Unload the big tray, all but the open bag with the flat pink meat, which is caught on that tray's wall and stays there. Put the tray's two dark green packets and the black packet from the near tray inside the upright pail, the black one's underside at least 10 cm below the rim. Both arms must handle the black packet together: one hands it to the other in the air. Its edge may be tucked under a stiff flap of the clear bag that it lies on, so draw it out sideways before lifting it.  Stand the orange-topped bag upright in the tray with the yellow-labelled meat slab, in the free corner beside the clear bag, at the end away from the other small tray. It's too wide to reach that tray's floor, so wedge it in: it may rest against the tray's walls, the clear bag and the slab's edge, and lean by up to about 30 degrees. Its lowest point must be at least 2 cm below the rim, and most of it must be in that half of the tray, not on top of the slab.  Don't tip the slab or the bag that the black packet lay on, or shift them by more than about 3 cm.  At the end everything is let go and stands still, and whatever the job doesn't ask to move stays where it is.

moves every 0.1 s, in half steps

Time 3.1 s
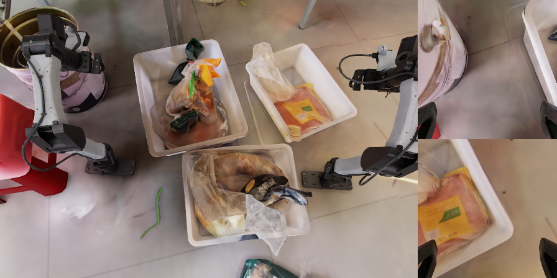C566 R642681382502589546600501494099 L398681401506588546600498491098

R476500503508488493500 L526504516500504500500
R452498506515476488500 L552508530498508499500
R455494504515478488500 L549508530
R457490500518478487494 L549506535501502498494
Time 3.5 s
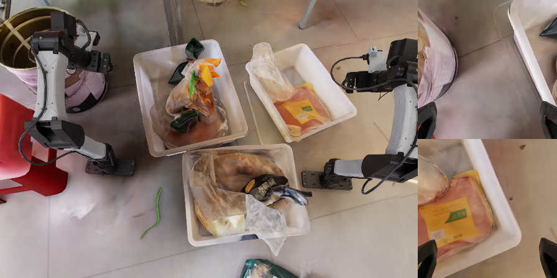C566 R635681383500586552600497504097 L405684404509590543599498484097

R458492503519478485494 L556498540503500499494
R453496503517476484500 L565498543503502499500
R455494504518476482500 L567498549505500498495
R457494505518476482500 L566492551508500497495
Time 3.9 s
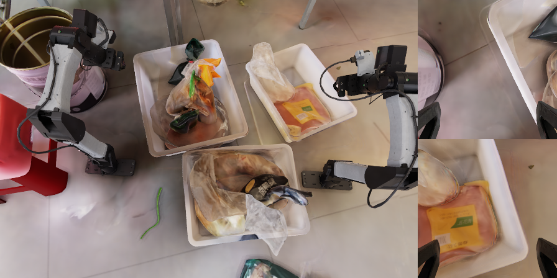C566 R627681384498580560598490518093 L416687409511591540598498479090

R455494504518476482500 L569488550508500497500
R455494504520476483494 L573488550508500497500
R455494504520478483494 L575492551510500498500
R456496502521478482500 L575492551510498498500
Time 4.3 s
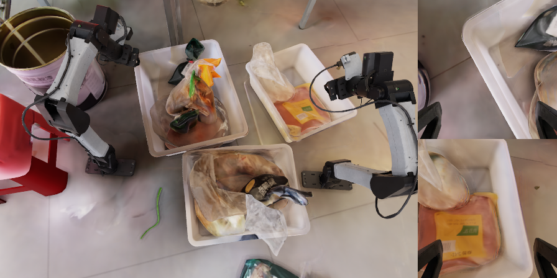C566 R618681385494574567593480530088 L429690416513591540597498474089

R456496502521478482500 L573492550510498498492
R458496503521478482500 L575492551511498497492
R458494503521478482500 L575494551511500497500
R455496504521478482494 L576494549511500497500
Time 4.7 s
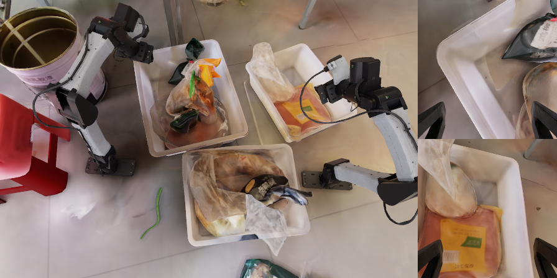C566 R609682385489567574586470540086 L442692422514591540596499471082

R455496504521478482494 L579496548511500497500
R456496502521478482500 L579496548512500495500
R456496502521478482500 L580498549512500495494
R454496501523478483500 L579498548514502496494
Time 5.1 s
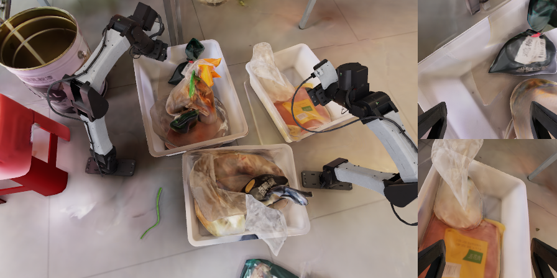C566 R599682386483560578577459548082 L455696429515590542594499467078

R453496500523480483500 L581498547514502496500
R453496500524480481493 L581500545514502496500
R453494500524480481493 L582502545514502494500
R455496499524480481500 L581502545514500494500
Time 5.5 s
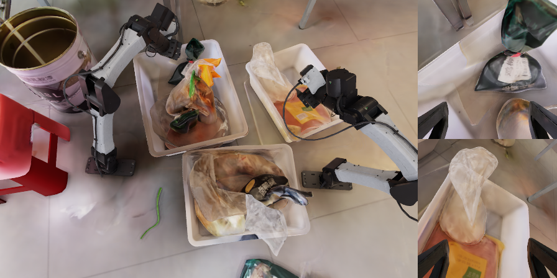C566 R590682386476552582567448553076 L468699435518588545593500463076

R454496498524480481500 L581504543514500494500
R452498497524480481500 L583506544514502494500
R449498498524480481500 L583506544514502494500
R438500497527478478494 L556500532513500493500
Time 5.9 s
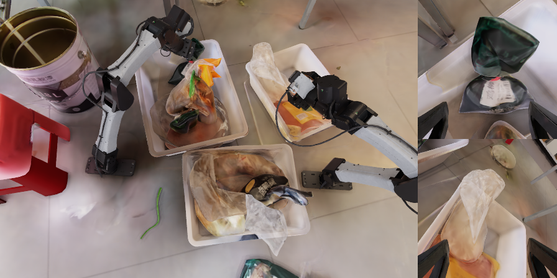C566 R580682385468543585556437553074 L481703440520585548591501460076

R427504498529474475494 L528492519509498496500
R449508498521482477500 L508482511507496495500
R448510495522482475500 L505480512507496495500
R437504494528480476500 L504484509506496497500
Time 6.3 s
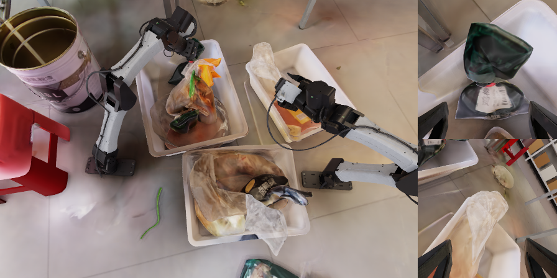C566 R569682385460534585544425550070 L483704441521585549591501459076

R446506494524482481500 L504484509506496497500
R446514494524482476494 L504484509505496496500
R436508493528480476494 L505488507
R445506494523482478500 L503496504
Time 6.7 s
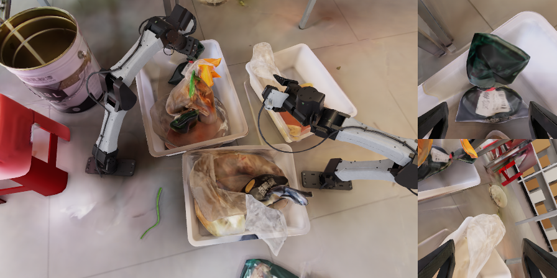C566 R558683383453526584532416544065 L483701442522583551592500461076

R442514490525482475500 L502506501
R433508490530480477500 L502508501
R442508490524482481500 L501506498
R440516489524482476500
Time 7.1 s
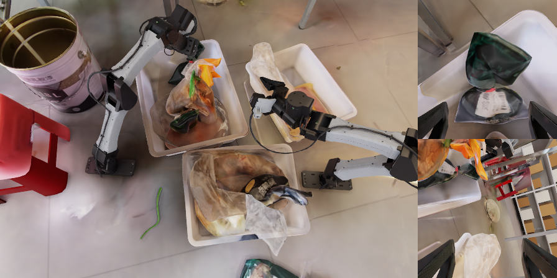C566 R548684382446520582520408535065 L483702443521583551592500461076

R430510486530480477500
R439508486525482482500
R440518485525482477500
R442510485526480480500
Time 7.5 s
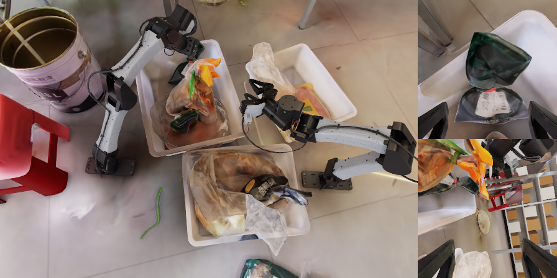C566 R538685381441513580510403523065 L483702443521583551592500461076

R439510484525480482500
R456510486517484484500
R460504486515486488500
R462496487515486492500
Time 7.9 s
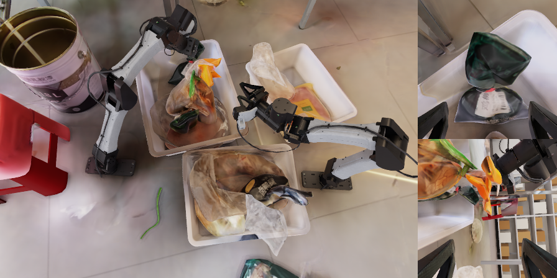C566 R533687380437511577502401516065 L483702442521583551592500461076

R461494488516486495500
R464494490514488494500
R467492490512490495500 L500494500
R468488488511490497500 L500494500
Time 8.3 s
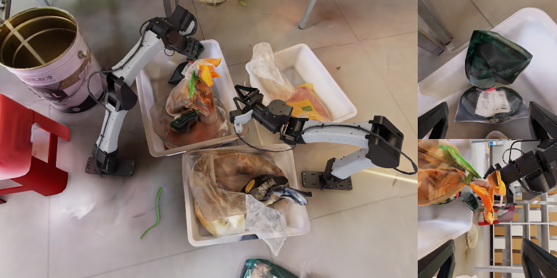C566 R528689379433510574496401510065 L483703442521584551592500461076

R469482490512490499500 L500492500
R468478492512490502500 L500494500
R471478494511492501500 L500492500
R476476494508492502500 L500494500
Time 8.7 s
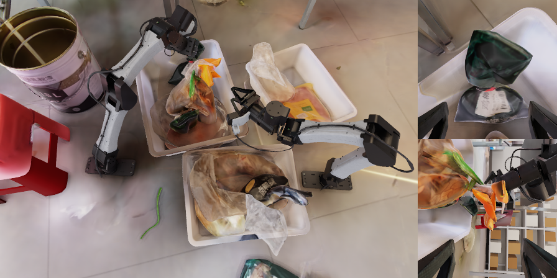C566 R526691378432509572493400506065 L483703442521584551592500461076

R480472494506494505500 L500494500
R482468495505496507500 L500494500
R484470496505496507500 L500494500
R484470496503496506500 L500494500
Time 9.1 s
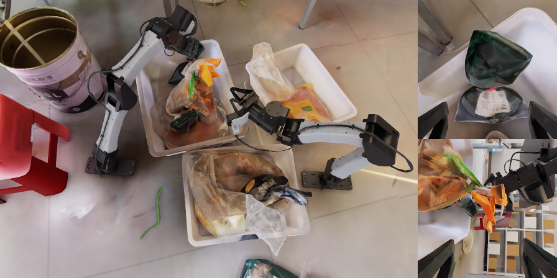C566 R525690378431508572493400505065 L483703442521584551592500461076

R488474498503496506500 L500494500
R492480498 L500494500
R496492498 L500494500
L500494500
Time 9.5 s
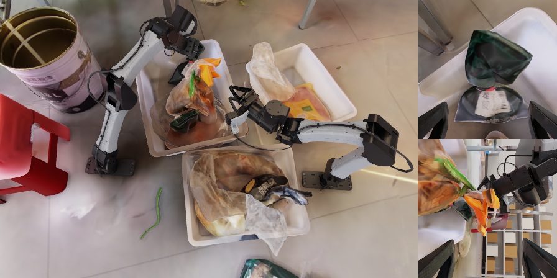C566 R524687377429506571495400503065 L483703442521584551592500461076

L500494500
L500494500
L500494500
L500494500
hold
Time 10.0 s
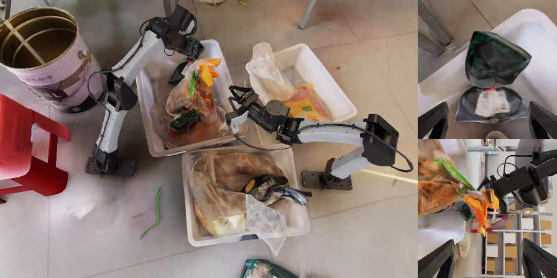C566 R524687377429506571495400503065 L483702442521583551592500461076

hold
hold
hold
L506526514
L512552529
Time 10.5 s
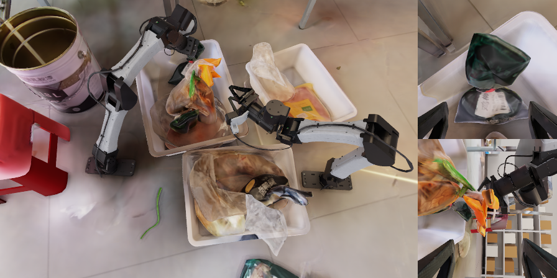C566 R524687377429506571495400503065 L484702443522583551592500461076

L512566533
L507592529492502507500
L508602527489502508500
L507608531488502510500
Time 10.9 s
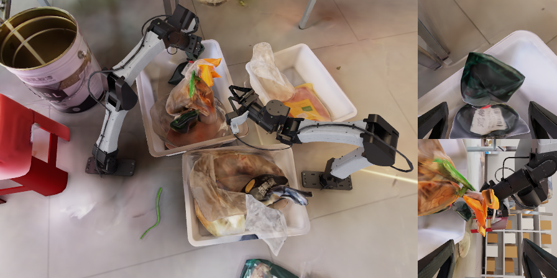C566 R524687377429506571495400503065 L487702447526578557592498461076

L501618528486502513500
L499614527486502513500
L493600521486500513500
L492592519487500511500
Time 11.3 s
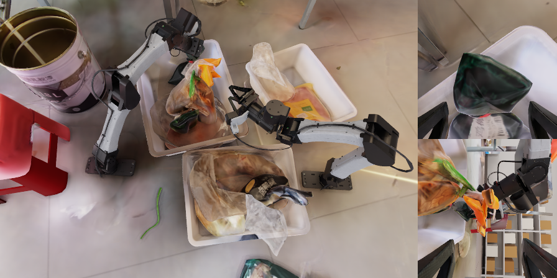C566 R524687377429506571495400503065 L489708449525580555592499461076

L493588521488500510500
L495584522489500508500
L494586524489500508500
L496586525489500508500
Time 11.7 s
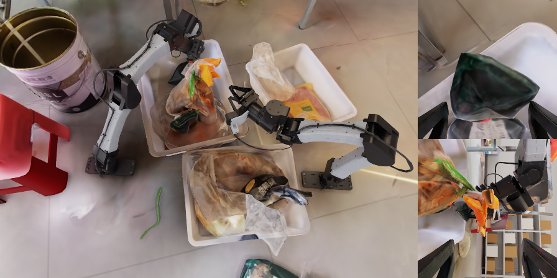C566 R524687377429506571495400503065 L489711450524580555592499461076

L496578520491500509500
L495570518492500507500
L495560518493500505500
L494558515492500507500
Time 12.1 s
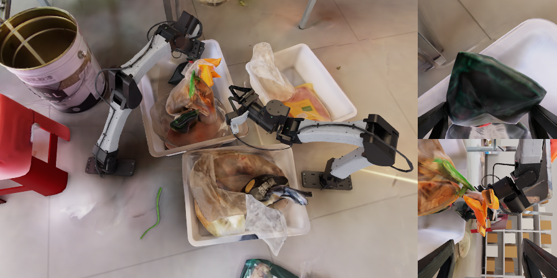C566 R524687377429506571495400503065 L489713451524581554592499461076

L493558514492500507500
L493558514492500507500
L492552511492500507500
L494540508495500504500
